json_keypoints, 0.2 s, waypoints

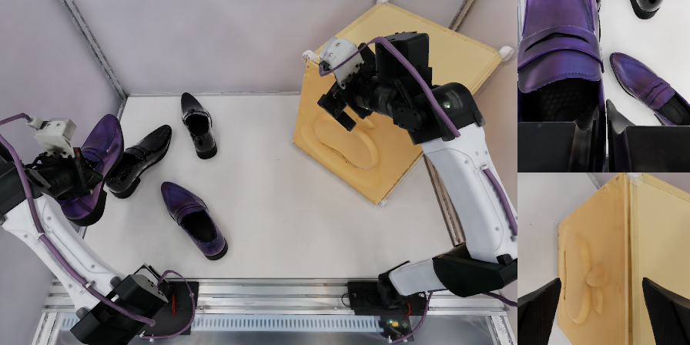R 356 -163 391, 78 34 -53, 62 -59 52, 85. L 218 405 286, 78 -12 -61, -7 -99 10, 5. Camera -114 16 859, 51 3 -86, 1 -100 -3
{"right": {"points": [262.6, -204.5, 454.6, 323.6, -132.3, 364.0, 387.9, -194.4, 418.2]}, "left": {"points": [123.9, 418.7, 359.0, 217.1, 392.2, 287.2, 218.9, 417.1, 284.6]}}

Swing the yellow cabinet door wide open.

{"right": {"points": [268.6, -252.7, 484.9, 338.3, -180.2, 400.9, 397.6, -238.0, 466.2]}, "left": {"points": [123.4, 418.0, 359.1, 216.7, 394.6, 286.8, 218.1, 414.4, 284.9]}}
